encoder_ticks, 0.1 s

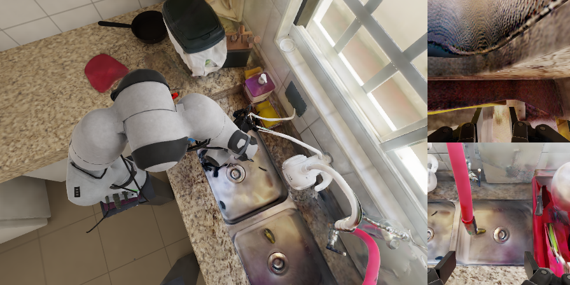R joints -4 -63 -7 -161 -1 127 -9, 355 -330 394, 49 2 -87, 1 -100 -2, 88. L joints -16 35 10 -128 138 125 10, 645 344 51, 82 49 -31, -50 87 5, 37. Camera 296 9 978, 11 27 -95, 92 -39 0
2007,1330,1964,218,2035,3490,1945,88,1871,2444,2160,588,3613,3466,2158,37

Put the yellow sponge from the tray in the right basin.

2007,1330,1964,218,2035,3490,1945,88,1879,2475,2158,628,3628,3477,2157,38
